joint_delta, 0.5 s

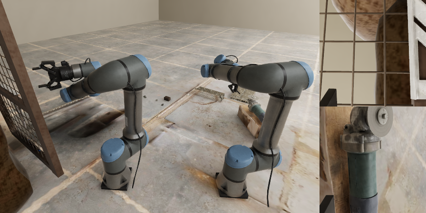R joints -73 -92 -103 -78 45 9, 553 -473 314, 17 -70 -70, 8 -69 72, 87. L joints -37 -85 -122 27 159 90, 150 698 524, -54 84 0, -1 -1 -100, 87. Camera -706 17 900, 86 6 -51, 8 -100 0

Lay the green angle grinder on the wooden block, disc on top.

done
